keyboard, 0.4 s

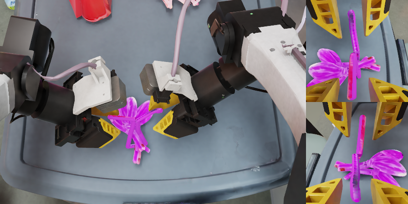R 34 633 242, -73 64 -26, -21 15 97, 31. L -42 633 233, 77 64 -2, 10 -15 -98, 32. Camera 718, 4 92 39, 100 -4 0

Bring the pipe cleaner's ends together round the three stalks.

R> d33 r13 w4 i3 e2 l2 L> a35 r13 s9 i1 q2 j3
